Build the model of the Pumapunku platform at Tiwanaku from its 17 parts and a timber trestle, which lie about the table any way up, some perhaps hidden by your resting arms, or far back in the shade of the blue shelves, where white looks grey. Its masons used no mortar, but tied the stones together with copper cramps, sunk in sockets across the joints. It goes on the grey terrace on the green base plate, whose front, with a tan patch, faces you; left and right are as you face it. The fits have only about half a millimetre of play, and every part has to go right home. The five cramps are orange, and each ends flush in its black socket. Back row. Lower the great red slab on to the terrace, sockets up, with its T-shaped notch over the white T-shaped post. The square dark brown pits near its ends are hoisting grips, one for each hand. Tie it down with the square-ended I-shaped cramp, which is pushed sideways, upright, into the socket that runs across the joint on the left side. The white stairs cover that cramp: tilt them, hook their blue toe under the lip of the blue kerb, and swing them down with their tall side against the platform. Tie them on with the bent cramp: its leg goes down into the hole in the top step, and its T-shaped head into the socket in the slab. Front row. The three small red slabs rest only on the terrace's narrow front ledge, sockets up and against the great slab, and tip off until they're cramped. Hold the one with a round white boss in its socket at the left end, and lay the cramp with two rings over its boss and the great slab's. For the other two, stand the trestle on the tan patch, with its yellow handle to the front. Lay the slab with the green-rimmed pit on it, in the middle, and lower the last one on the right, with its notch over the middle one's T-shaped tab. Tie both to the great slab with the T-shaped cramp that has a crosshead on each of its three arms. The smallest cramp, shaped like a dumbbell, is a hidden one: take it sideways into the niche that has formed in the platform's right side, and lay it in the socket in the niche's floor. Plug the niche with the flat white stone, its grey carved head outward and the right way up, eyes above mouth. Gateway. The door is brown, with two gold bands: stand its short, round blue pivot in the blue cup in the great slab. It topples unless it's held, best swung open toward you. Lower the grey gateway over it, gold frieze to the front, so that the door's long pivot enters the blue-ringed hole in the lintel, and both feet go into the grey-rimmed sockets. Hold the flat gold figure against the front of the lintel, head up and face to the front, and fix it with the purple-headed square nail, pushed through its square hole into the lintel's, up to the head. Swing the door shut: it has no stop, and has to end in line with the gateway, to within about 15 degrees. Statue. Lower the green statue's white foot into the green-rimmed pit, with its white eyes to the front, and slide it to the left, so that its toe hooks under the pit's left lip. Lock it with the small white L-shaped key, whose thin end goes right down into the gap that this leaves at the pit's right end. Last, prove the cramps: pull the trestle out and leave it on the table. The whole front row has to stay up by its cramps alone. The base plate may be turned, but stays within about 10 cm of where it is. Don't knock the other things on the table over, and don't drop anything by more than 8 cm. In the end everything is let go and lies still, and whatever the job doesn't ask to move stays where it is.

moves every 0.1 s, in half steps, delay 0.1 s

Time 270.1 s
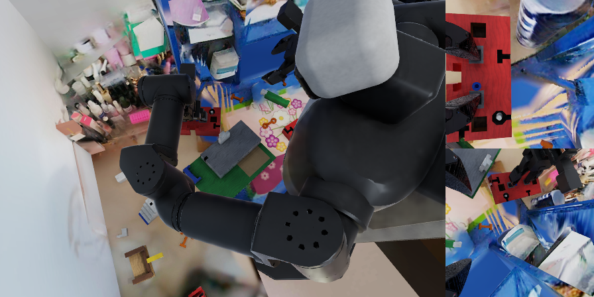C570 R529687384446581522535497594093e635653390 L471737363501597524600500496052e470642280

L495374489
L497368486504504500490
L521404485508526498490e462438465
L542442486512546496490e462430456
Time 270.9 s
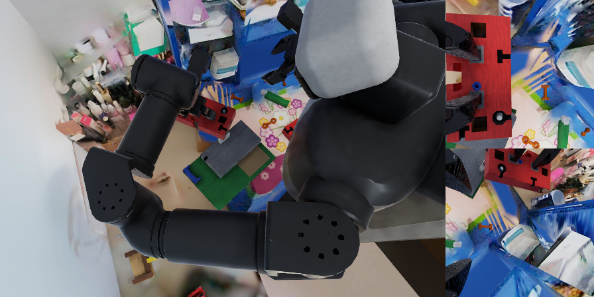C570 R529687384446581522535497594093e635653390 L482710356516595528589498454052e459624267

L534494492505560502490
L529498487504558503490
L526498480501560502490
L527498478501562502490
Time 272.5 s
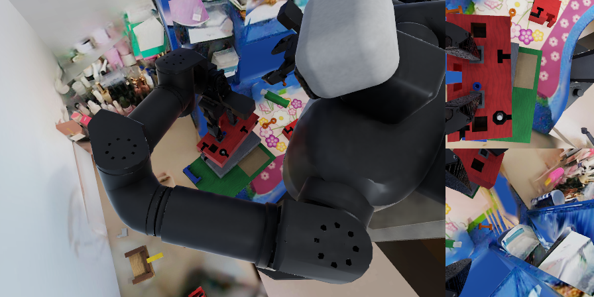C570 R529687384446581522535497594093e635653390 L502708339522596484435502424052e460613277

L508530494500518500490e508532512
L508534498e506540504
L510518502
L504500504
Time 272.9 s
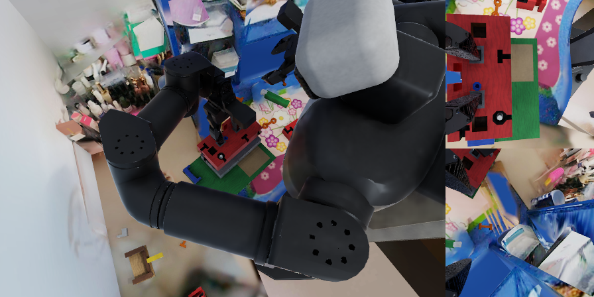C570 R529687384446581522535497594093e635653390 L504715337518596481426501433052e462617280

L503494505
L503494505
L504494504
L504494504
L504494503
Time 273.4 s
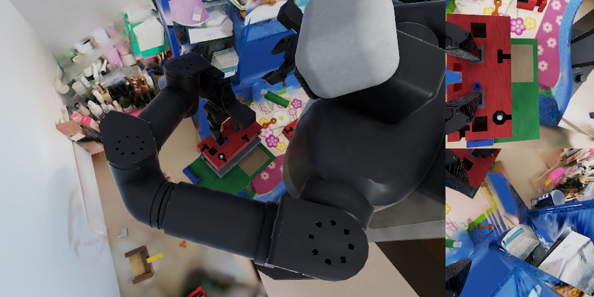C570 R529687384446581522535497594093e635653390 L504715337519596481426501432052e462618280

L501496502
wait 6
L502502499
hold
Le500516496
Le499518494
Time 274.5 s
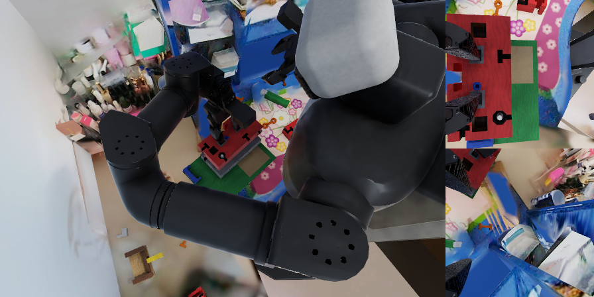C570 R529687384446581522535497594093e635653390 L504714338519596481426501432052e462618280

hold
L498502501499500503490
hold
hold
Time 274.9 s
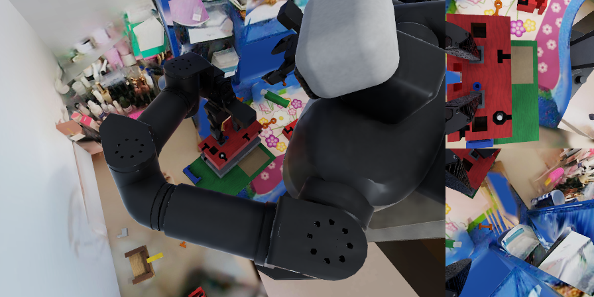C570 R529687384446581522535497594093e635653390 L504714338519596481427501432052e462620279

hold
L502500499e500516491
Le500516491
L503502501502500499490
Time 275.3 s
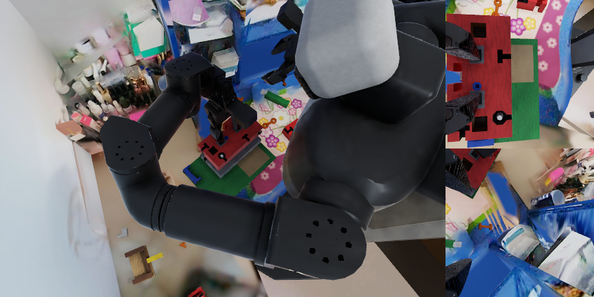C570 R529687384446581522535497594093e635653390 L504715337518596481426501433052e462621279

hold
hold
hold
hold
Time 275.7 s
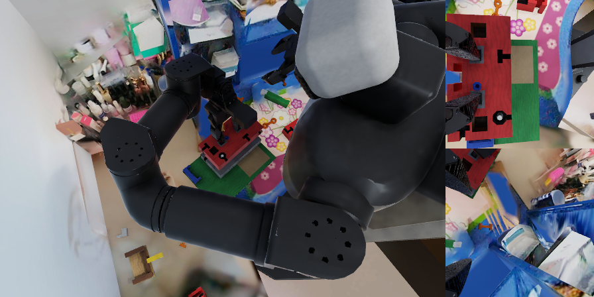C570 R529687384446581522535497594093e635653390 L504715338518597481426501433052e462621278

hold
L500502500501500502490
Le501514493
Le501514493
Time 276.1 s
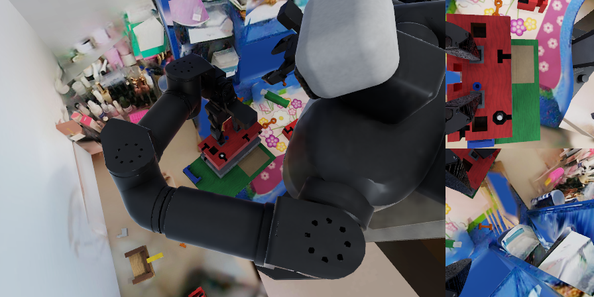C570 R529687384446581522535497594093e635653390 L504715338517597482426501433052e462622278

hold
hold
hold
hold
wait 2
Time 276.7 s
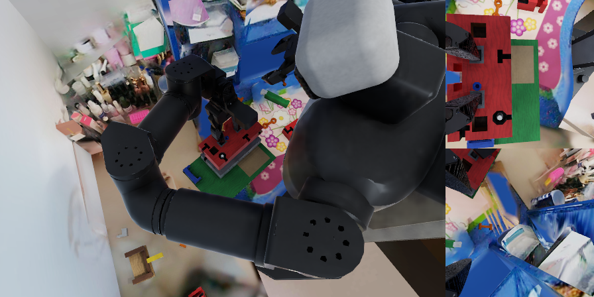C570 R529687384446581522535497594093e635653390 L504715338518597482426501433052e462623277

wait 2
L500504500
L502506499
L502508499
L500508500
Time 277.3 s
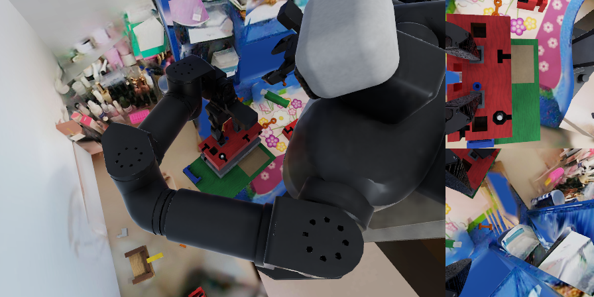C570 R529687384446581522535497594093e635653390 L504716338517597482426501433052e462624277

L500508500
L500508500
L502510499
L503510501e504516498
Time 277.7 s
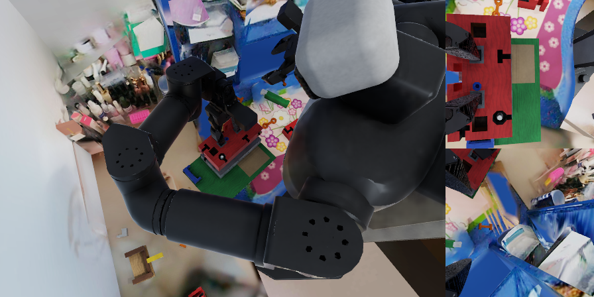C570 R529687384446581522535497594093e635653390 L504717338517597482426501432052e462625277

L503506501e504514498
hold
hold
hold
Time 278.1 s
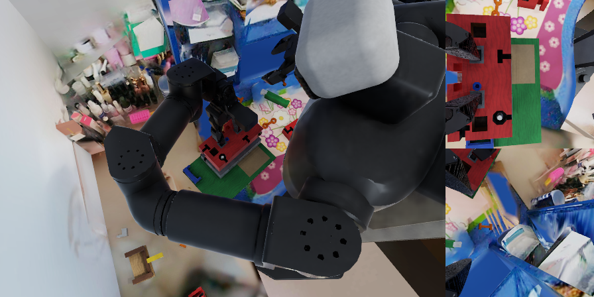C570 R529687384446581522535497594093e635653390 L505718338517597482426501433052e463626277

L500508500
L500516500
L500522500
L502524499
L502524499
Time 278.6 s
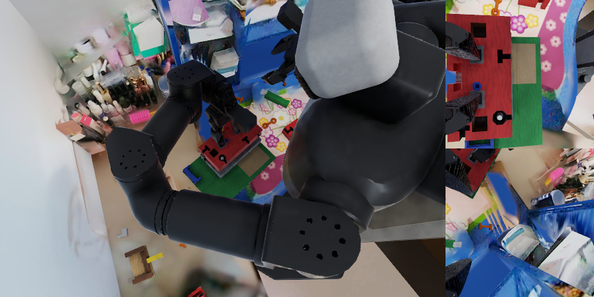C570 R529687384446581522535497594093e635653390 L504721338518597482426501433052e463628278

L502524499
L502524499e508526498
L502526499e508528498
L503520501
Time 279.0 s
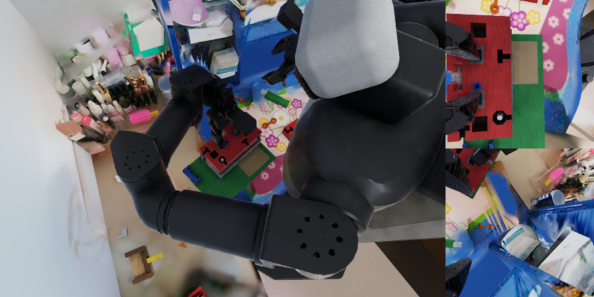C570 R529687384446581522535497594093e635653390 L504726338517597482426501433052e464631278

L500512500
L500506500
hold
hold
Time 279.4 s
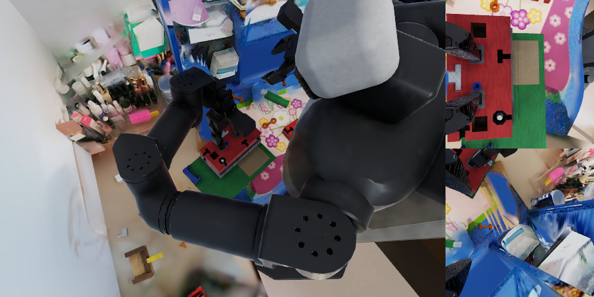C570 R529687384446581522535497594093e635653390 L504727338518597482426501432052e465633278

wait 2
L500500500
L500500500500500500514
L500500500500500500507
L500500500500500500505
hold
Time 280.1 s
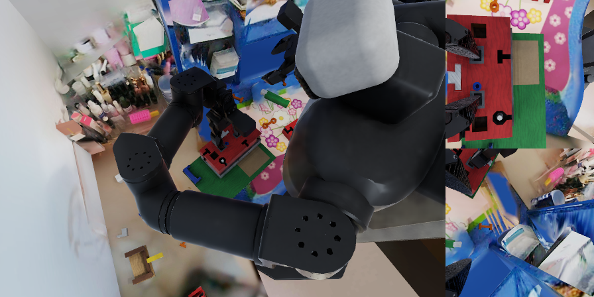C570 R529687384446581522535497594093e635653390 L505727338518597482426501433058e465633278

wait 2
L498490501
L495478503
L493464508
L489456510
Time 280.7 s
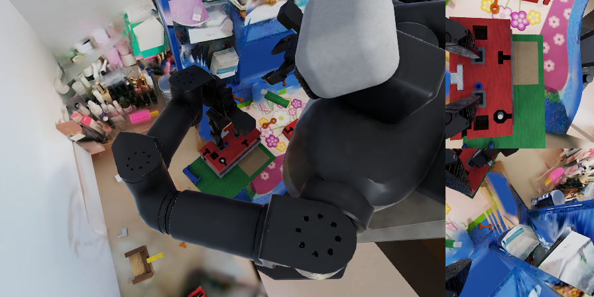C570 R529687384446581522535497594093e635653390 L504725338518597482426501433058e464632278

L490462507e496494491
L491470504e497500490
L499484503
L501494502
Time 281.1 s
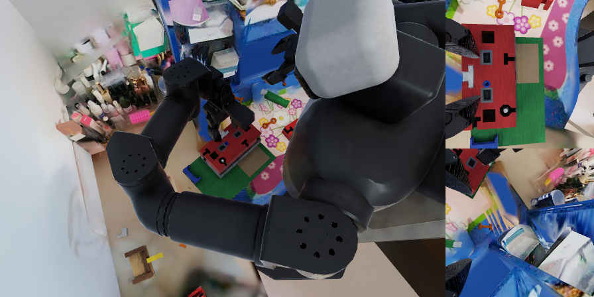C570 R529687384446581522535497594093e635653390 L503718340517597482426501433058e464630277

hold
hold
R492520506499502498460
R484540513497502499460
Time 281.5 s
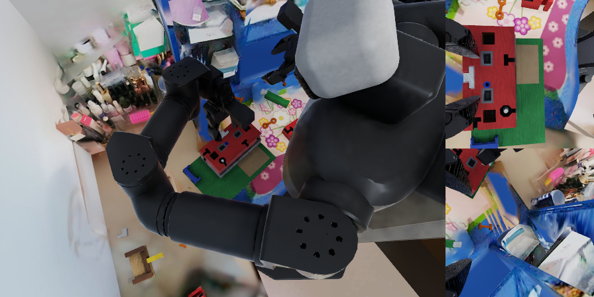C570 R529687384447581523535497594090e634653389 L503718340518597482426501433058e464630277

R479566517495502498460
R476582523495504498460
R479590520496506500466
R480594514496506502477e504528446
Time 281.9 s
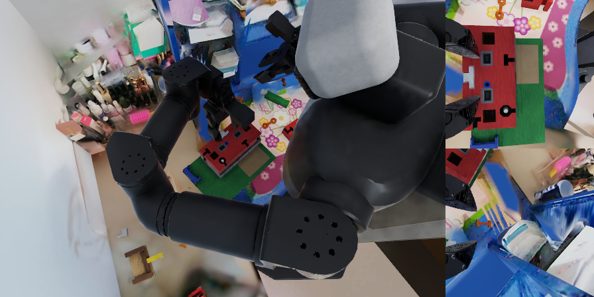C570 R524701389447582523537498593039e633659383 L503718340518597482426501433058e464630277

R491592500496504506489e531504442
R502592490500502509500
R510596479504502512500
R512604474505502513500
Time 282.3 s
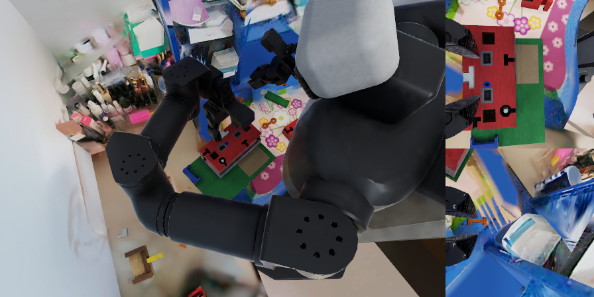C570 R520718392441577526541500591022e638661372 L503718340518597482426501433058e464630277

R515606472503500510500
R512598479502498508500
R496570493
R487550500
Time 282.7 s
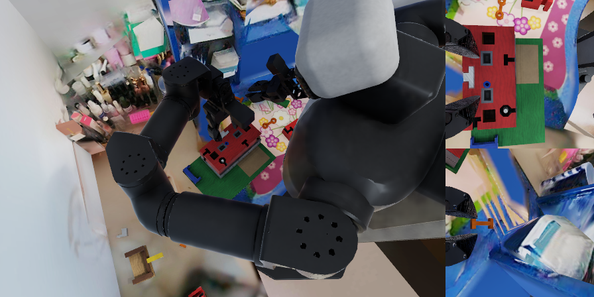C570 R521737390435570529541500591022e642658366 L503718340518597482426501433058e464630277

R479516508
R490504503
hold
hold
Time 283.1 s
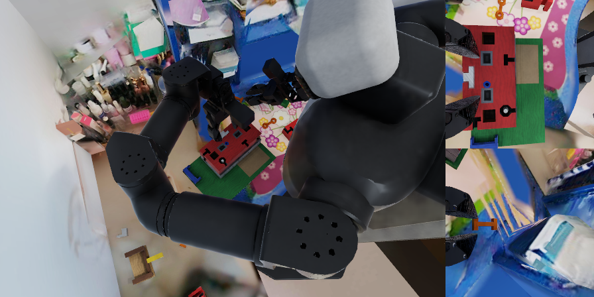C570 R519741390435570529541500591022e639661366 L503718340518597482426501433058e464630277

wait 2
R483512506
R468526512
R464530514
R466530513
R473524509
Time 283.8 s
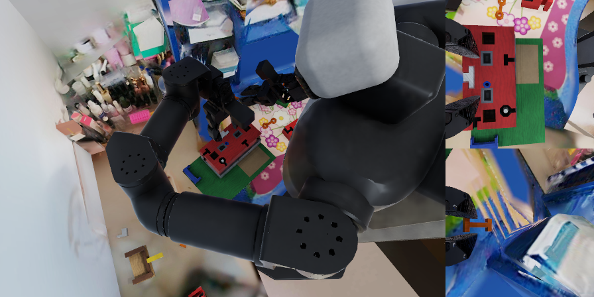C570 R513746392435570529541500591022e634666367 L503718340518597482426501433058e464630277

R479516508
R490508503501498502477
R496502502501498502477
R502502499500500500486
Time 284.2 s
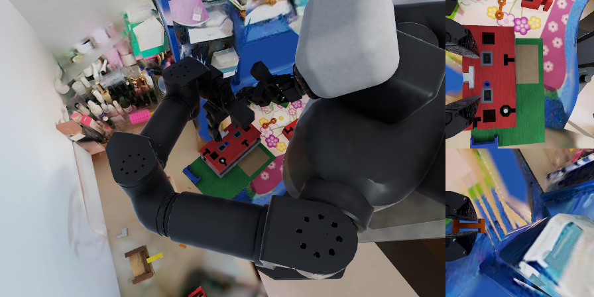C570 R509748394434570529540501592011e631668367 L503718340518597482426501433058e464630277

R504502500499500498492
R504502500499500498492
R503502501499500498492
hold
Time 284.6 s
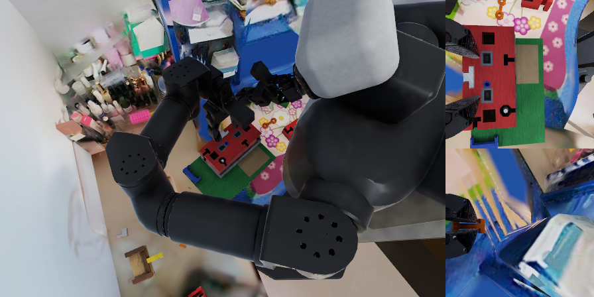C570 R509748394434570528540501592009e631668367 L503718340518597482426501433058e464630277

hold
hold
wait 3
R502480499 L502496495499492489474
R502458499 L504492489498484479474
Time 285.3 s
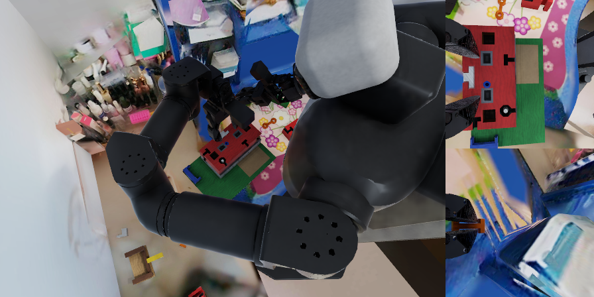C570 R510748393435571528540501592009e631668368 L503717339519596482427502432055e463630276

R491428482499488512492 L498490483497474468481
R484412463499478521492 L498486479497466459493
R484416441497466526492 L493486477495462455500
R480422425494458532492 L494486474495462454500
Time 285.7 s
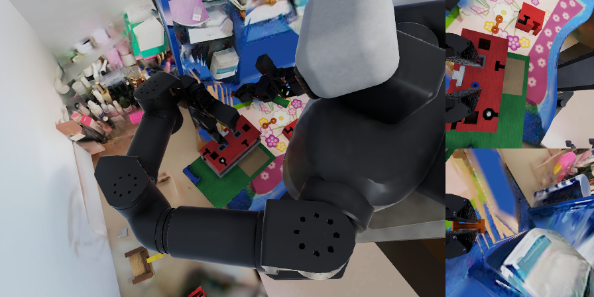C570 R508734388426565519529505596009e636662372 L504714336547587486443518419033e462633267

R487426421495456534492 L496486475496460453500
R492426421497456533492 L495488473496460453500
R500434420496454531492 L497488472496462453500
R504440415496454531492 L497490472496462453500e521548440
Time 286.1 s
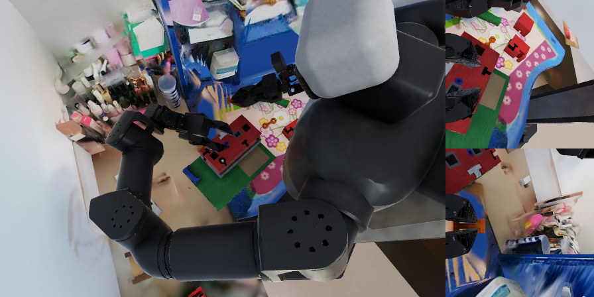C570 R505718371411543489494512599009e642654378 L505709331576564502476530408033e462639255

R516450407495456530492 L497488472497462450500e528550439
R522454402493456530492 L497488472497460450500
R525454402494456532492 L495492471496462453500
R526452404496456531492e478520509 L495494471496464453500
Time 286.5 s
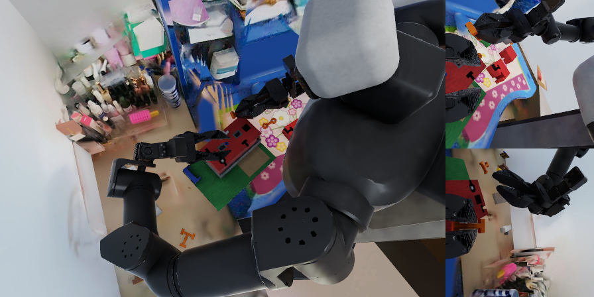C570 R509706351412521457459510590009e641653380 L504704326591533525515531406033e467648243

R523454412497460529492e474522506 L496494470498464452500
R521456422496464527492 L498494470498464452500
R514466444496474520492 L499496471498466452500
R510474457497482517492 L500494473498466452500
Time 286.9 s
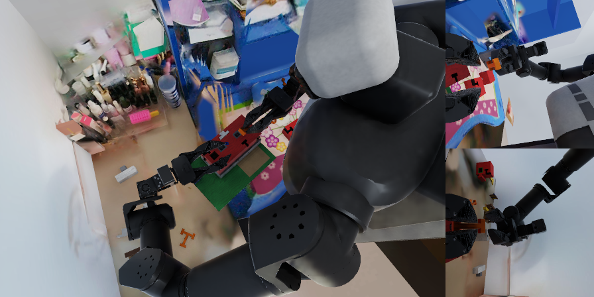C570 R514698334425504434434503575009e637657381 L502701321587500549548520415033e475655233

R504482478498490510492 L504494478498468456500
R498492492 L509492482499472458500
R499492498 L521490505501484475500e532518475
R499490498 L534494519499496494500e517510489
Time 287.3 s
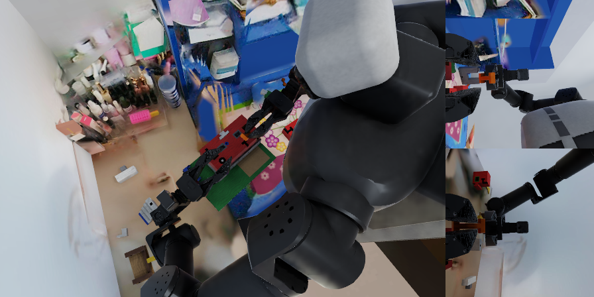C570 R515697330429501430430501571009e635659380 L503699318571476566569502427033e482660226

R499490498 L516490519
R501490497 L504498504
R499494498
hold
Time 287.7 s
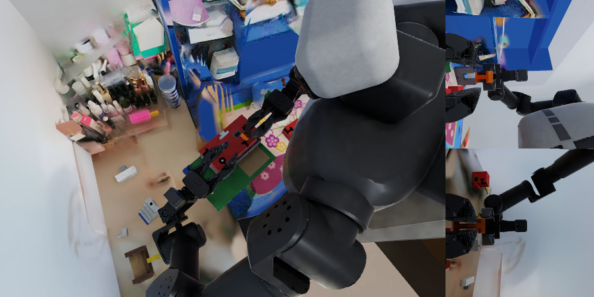C570 R515696330429500429429500571009e635659380 L506697321570475567570501428033e484661224

hold
hold
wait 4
L514494515501500497500
L530488528
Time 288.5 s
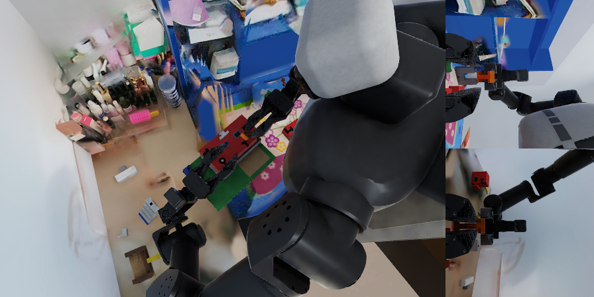C570 R515696330429500429429500571009e635659381 L506698321569475568570500429033e484661225

L539484532
L535484529
L527488522
L522490516
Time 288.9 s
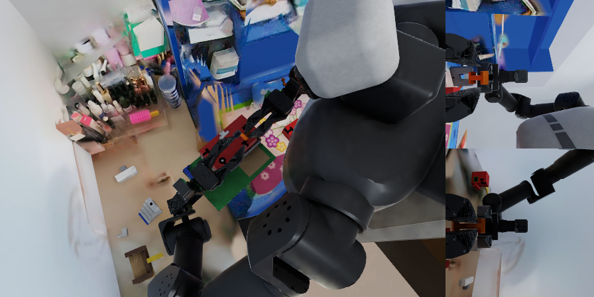C570 R515695330429500429429500571009e635659381 L512695327569475568570500429033e484661226

L511494508501502497467
L504496504501502497467
L501500502500500500477
L503500501500500500477
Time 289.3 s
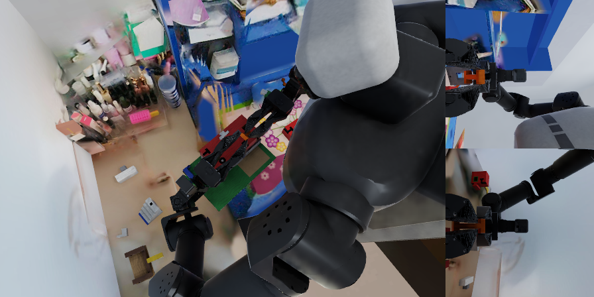C570 R515695330429500429429500571009e635659380 L514694328569474567570500428023e484662226

L503500501500500500477
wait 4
R502500499500500500514
R502500499500500500507
R500500500500500500505
hold
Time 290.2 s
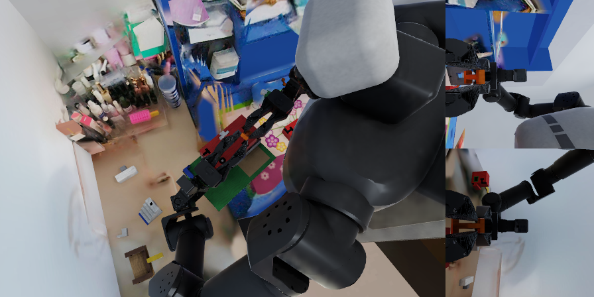C570 R515696330429500429429500571015e635659381 L514695328569474567570499428023e484662226

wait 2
R509500509
R518500518
R531504531
R540506540
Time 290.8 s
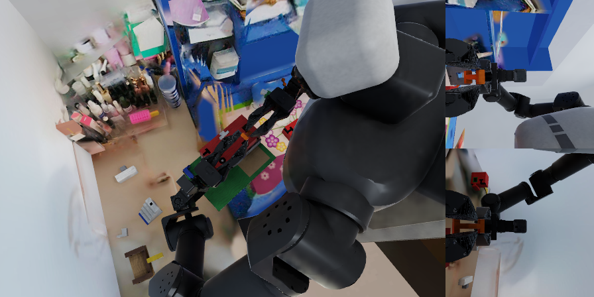C570 R517695332429499429429499571015e636657381 L514695328569474567570499428023e484662226

R536508536
R528508529
R515506517
R506506508
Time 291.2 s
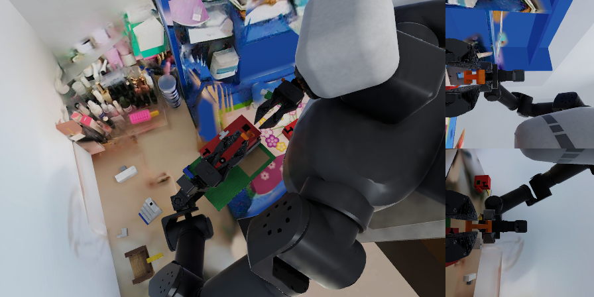C570 R523695338429499429429500571015e639653384 L514695328569474567570499428023e484662226

R501502502
R501502502
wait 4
L480508496495500507490
L462518490488502513490
L432532481481500521490
